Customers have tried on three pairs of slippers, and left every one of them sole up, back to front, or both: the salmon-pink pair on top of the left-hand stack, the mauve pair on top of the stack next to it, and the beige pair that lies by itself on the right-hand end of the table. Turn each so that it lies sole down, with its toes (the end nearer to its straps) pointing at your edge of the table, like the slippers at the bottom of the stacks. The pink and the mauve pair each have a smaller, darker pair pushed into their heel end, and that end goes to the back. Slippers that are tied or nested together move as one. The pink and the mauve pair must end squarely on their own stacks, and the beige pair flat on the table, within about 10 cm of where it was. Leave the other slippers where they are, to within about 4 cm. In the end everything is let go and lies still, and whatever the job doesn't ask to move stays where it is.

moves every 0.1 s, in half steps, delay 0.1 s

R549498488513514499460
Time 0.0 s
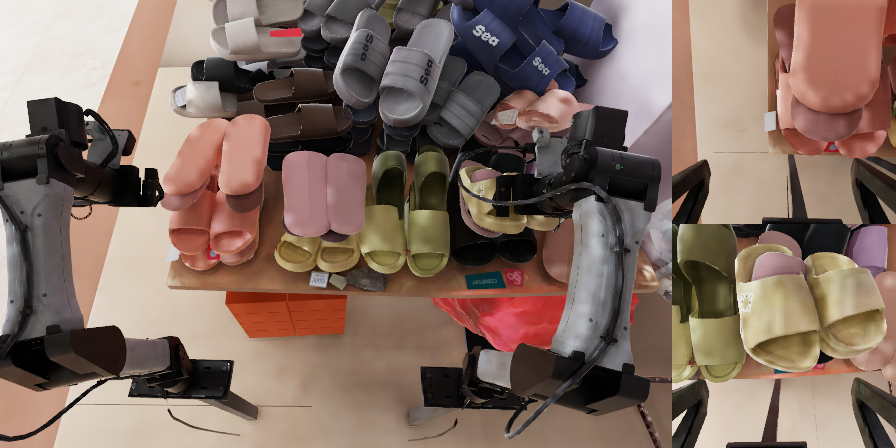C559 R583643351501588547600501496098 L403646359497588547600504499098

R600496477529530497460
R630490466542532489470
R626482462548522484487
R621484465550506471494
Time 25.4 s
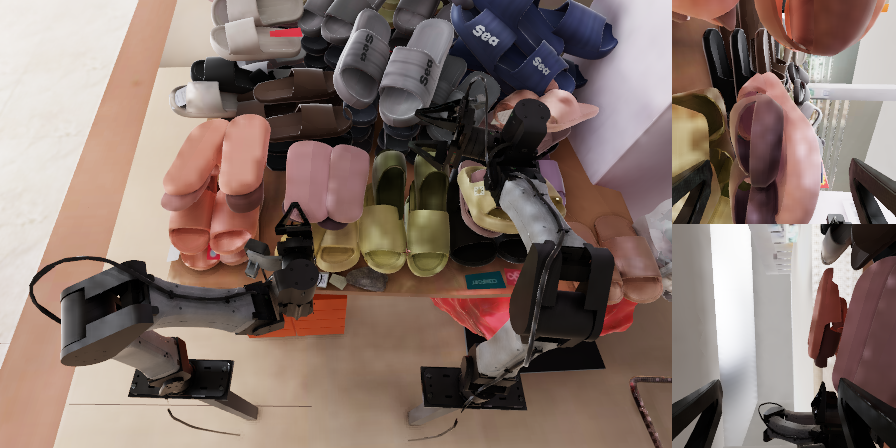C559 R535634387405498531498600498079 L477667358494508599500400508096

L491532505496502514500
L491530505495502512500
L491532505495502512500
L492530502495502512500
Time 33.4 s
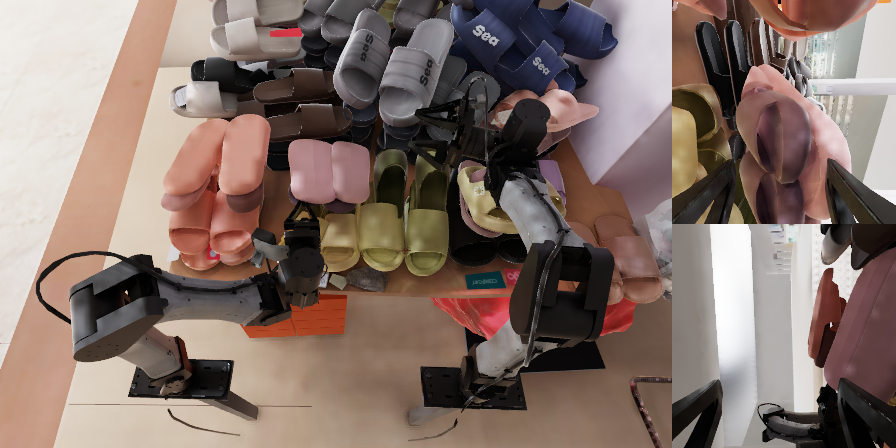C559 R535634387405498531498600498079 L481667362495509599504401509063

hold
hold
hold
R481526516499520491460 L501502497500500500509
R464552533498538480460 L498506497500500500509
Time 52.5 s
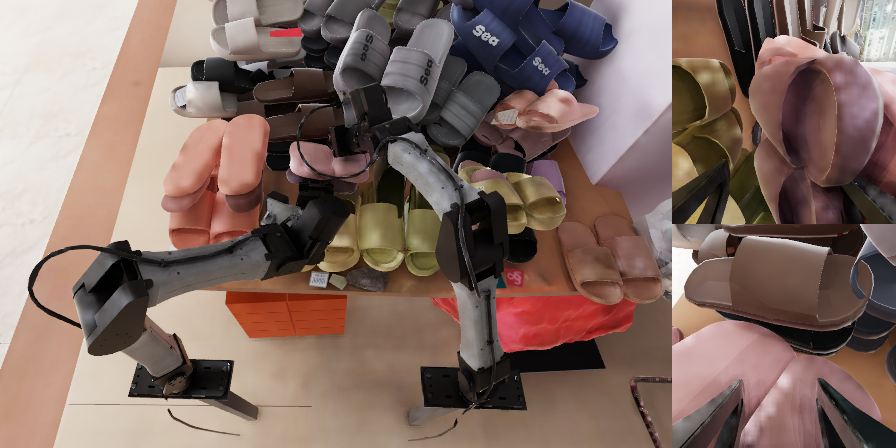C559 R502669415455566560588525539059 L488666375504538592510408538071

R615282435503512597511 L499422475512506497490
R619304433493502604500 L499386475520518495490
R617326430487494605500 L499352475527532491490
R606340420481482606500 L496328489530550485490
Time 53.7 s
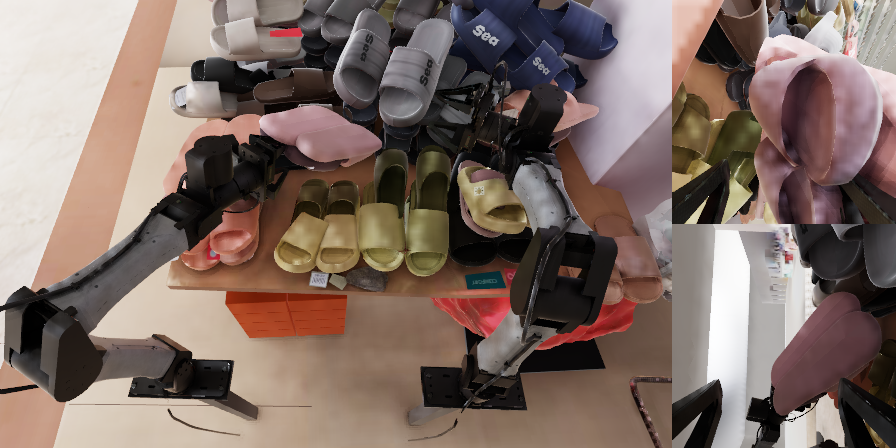C559 R547634399412501547501600499080 L473646384561532572519405526071

R489446465506488503500 L521350488532614468490
R491444468513490499500 L506362490533602474490
R491444473517492497500 L493376492534590478490
R492446475517494497500 L494392485533572481490
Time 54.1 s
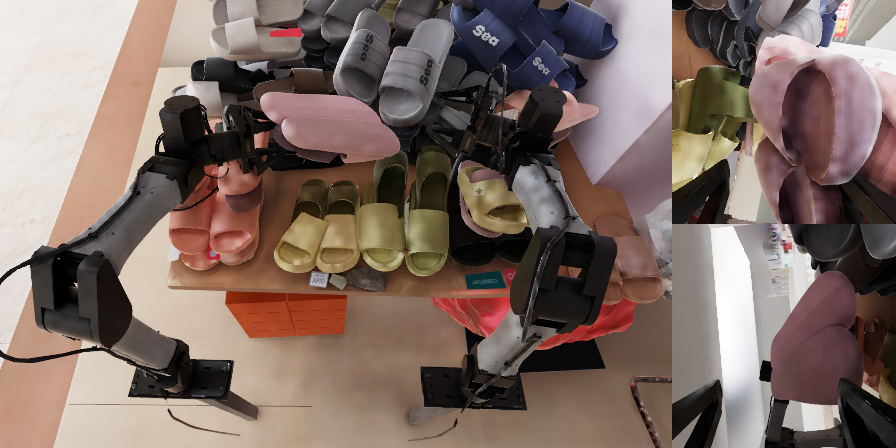C559 R546634397410501543496599490080 L472639390590521538514403521071

R494448478517496497500 L494402482534560483490
R495452484517498497500 L497410474531542486490
R498468492511500498500 L499412475532528491490
R500488500 L500418477530518492490
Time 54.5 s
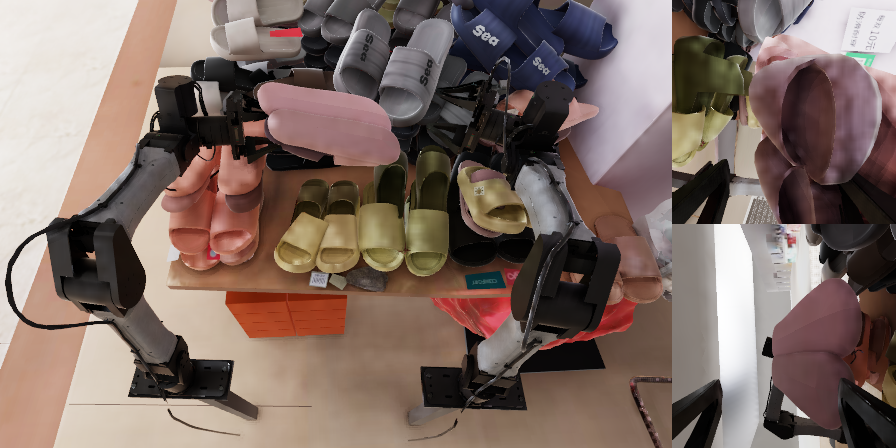C559 R545628394409499541497600497080 L471636391598515516512402516071

R500502504 L500420484528514493490
R500504504 L500426488526510494490
R500504504 L501426490526510494490
R500504504 L499436491522508494490
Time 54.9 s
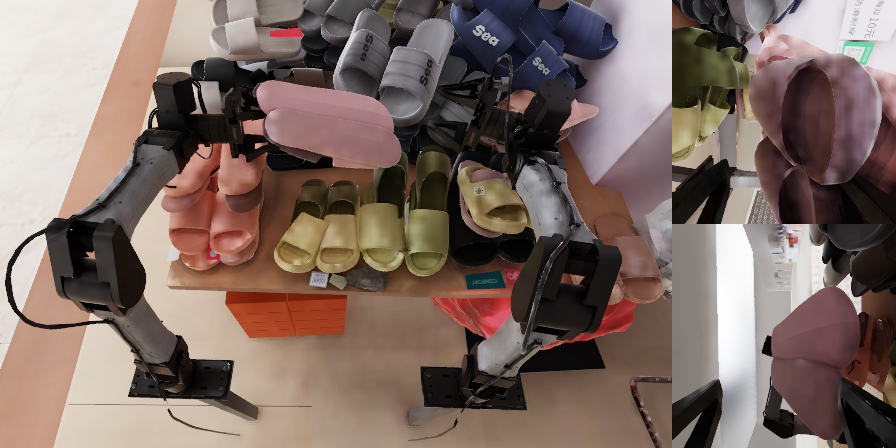C559 R545627394409498540497600498080 L471633390598513513511401512071

R500504504 L499452494519506496490
R500504504 L498472497508502498490
R499504503 L500488500
R499504503 L499496503
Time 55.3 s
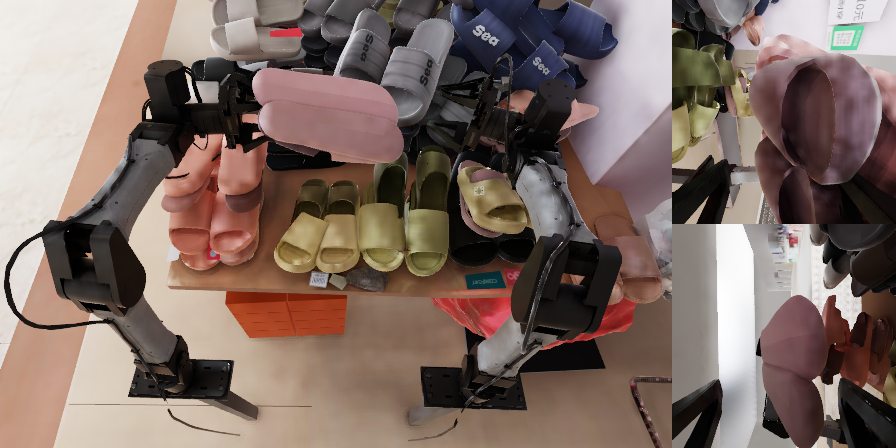C559 R545627394409498540497600498080 L471627389599509510509400503071

R499504503 L499498503
R501504502 L499498503
R501504502
R501504502
R499504503
R501504502
R501504502
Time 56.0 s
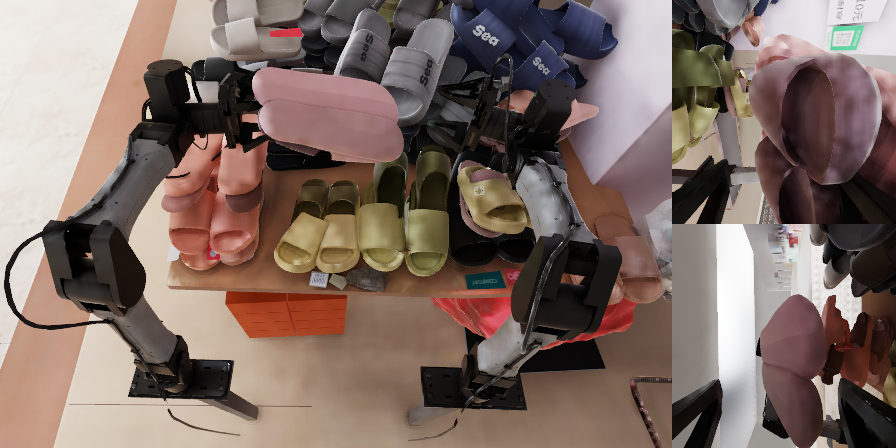C559 R545627394409498540497600498080 L471626389599509510509400503071

R501504502
R501504502
R501504502
R501504502
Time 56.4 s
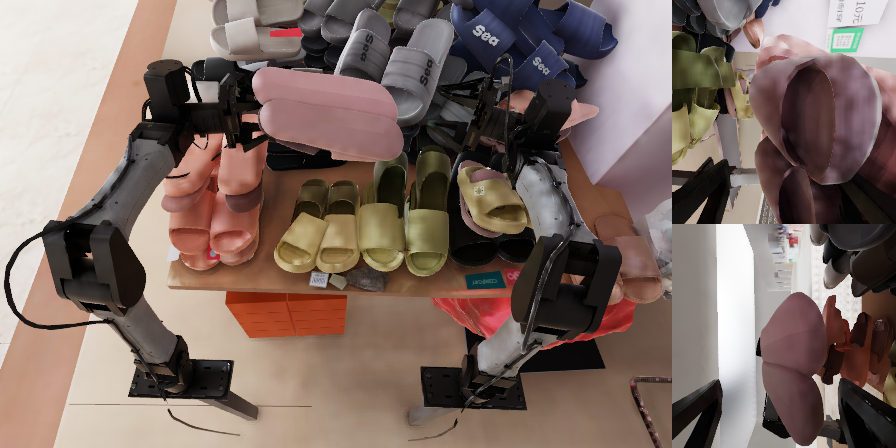C559 R545627394409498540497600498080 L471626389599510511509400503071

R501504502
R501504502
R499504503
R468514512498498504506
R437524523493494508506
R410536529485492514500
R399548533477490516500
R409536534474494515500
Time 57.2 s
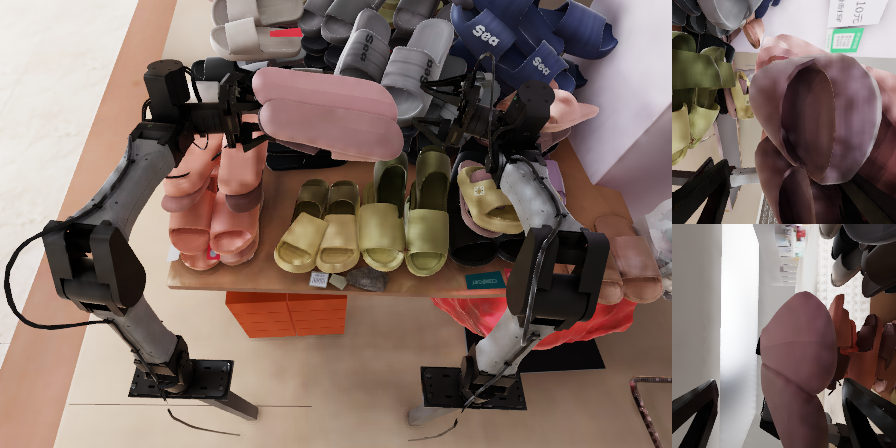C559 R535628397407494536495600502085 L471626389599510511509400503071

R420522533476496514500
R439504526485500511500
R454486520494502506500
R469480514
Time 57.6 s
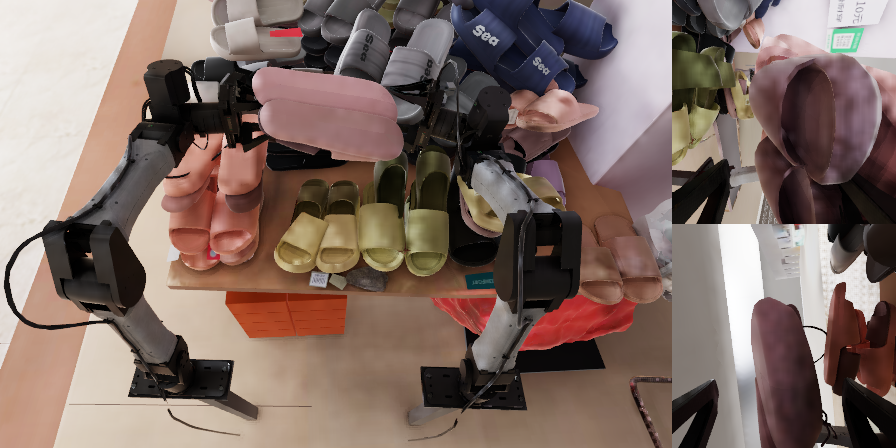C559 R523634401406493534489599490085 L471626389599510511509400503071

R478482510
R485490506
R489494504
R489494502501500502460
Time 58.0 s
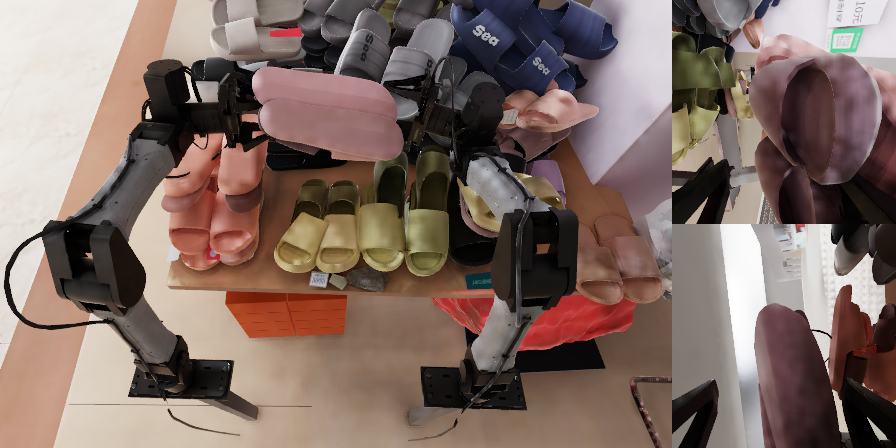C559 R521632403407492535488599490085 L471626389599509511509400503071

R489494502501498502460
R491490501503500501460 L500504500
R491490501503500501460 L500504500
R491490501503500501460 L502504499
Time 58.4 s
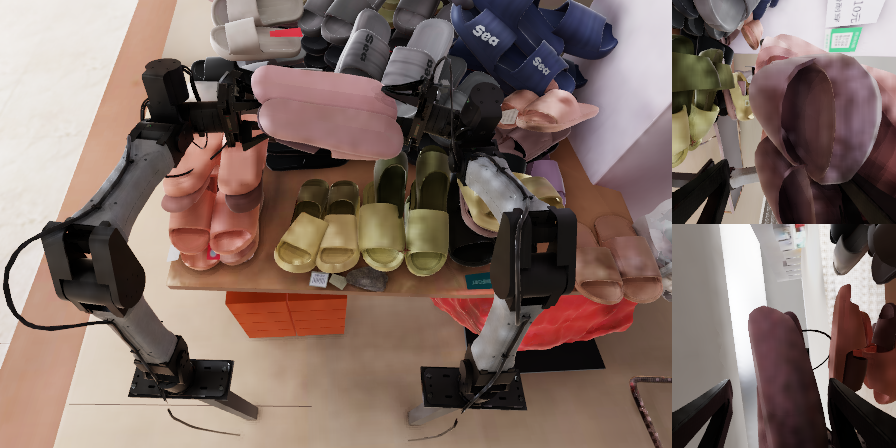C559 R521633403407492535488599489066 L471626389599509511509400502071

R493490500503500501460 L502504499
R495490499 L503504498
R495490499 L504504500
R496492498 L503504501
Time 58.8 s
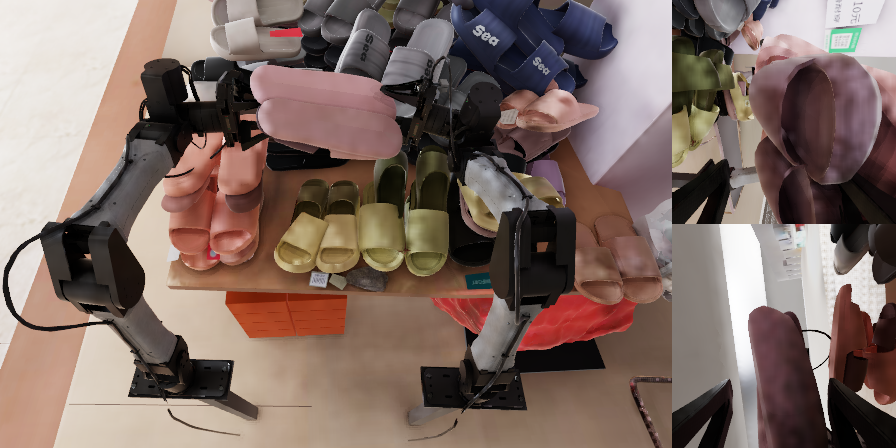C559 R520633403406492535488599489066 L470625389599509512509400501071

R497492499 L503506501
R499492498 L503504501
R499492498 L503504501
R499492498 L501504502
R499492498 L501504502
R499492498 L503504501
R499494498 L503504501
R499494498 L503506501
R499494498 L503504501
R499494498 L501504502
R499494498 L503504501
R499494498 L503504501
R499494498 L501504502
R499494498 L501504502
R499494498 L503504501
R499494498 L501504502
R499494498 L501504502
R500494500 L503504501
R500496500501500495490 L501504502
R499498498501500490490 L501504502
R501498497506500490490 L503504501503500501528
R505496493512498488490 L503502498507502500528
